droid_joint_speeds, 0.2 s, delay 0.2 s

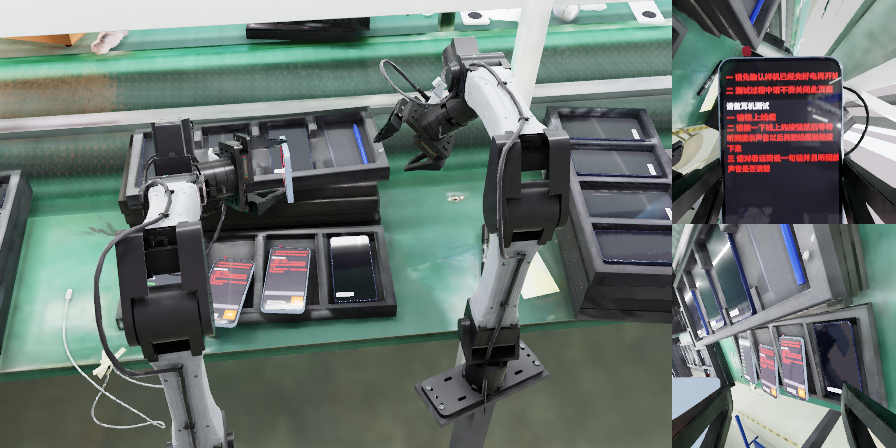R joints -20 86 82 -65 -38 29, 343 -248 243, 48 48 -73, -48 -55 -68, 74. L joints -16 94 70 -6 67 -87, 349 -35 279, 6 -98 -19, 43 -15 89, 77. Camera -477 270 991, 65 -32 -69, -44 -90 0

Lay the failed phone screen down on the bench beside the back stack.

[-0.14, -0.57, -0.81, 0.69, -0.82, 1.06, 0.00, -0.30, 0.12, 0.17, 0.05, -0.25, -0.18, 0.49]
